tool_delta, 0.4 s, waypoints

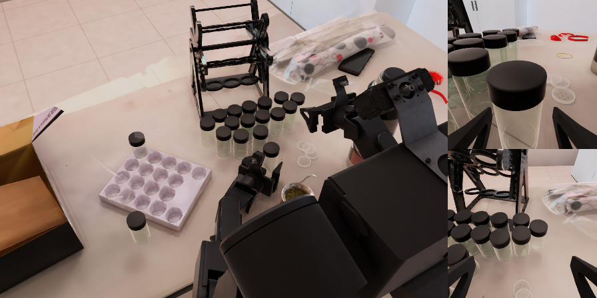R 251 715 766, -43 38 82, 89 2 45, 99. L 125 849 684, 53 9 85, 85 0 -53, 61. Camera 897, 0 76 65, 100 0 0

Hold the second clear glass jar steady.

R501502500 L499499503500500499501
